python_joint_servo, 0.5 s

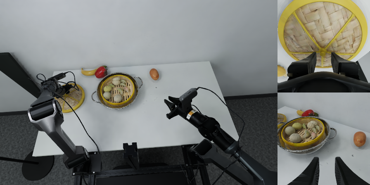R joints 33 39 -26 0 14 0, 220 -152 257, 76 52 -39, 56 -83 -3, 20. L joints 23 110 -73 -2 36 -4, 404 466 66, 30 16 -94, -47 88 0, 32. Camera -97 1 914, 49 -2 -87, -6 -100 -2
right.servo_j([0.576, 0.685, -0.455, -0.003, 0.245, 0.002])
right.gripper.move(0.020)
left.servo_j([0.395, 1.928, -1.278, -0.043, 0.634, -0.075])
left.gripper.move(0.032)

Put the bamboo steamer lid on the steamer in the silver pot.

right.gripper.move(0.021)
left.servo_j([0.395, 1.959, -1.236, -0.057, 0.550, -0.054])
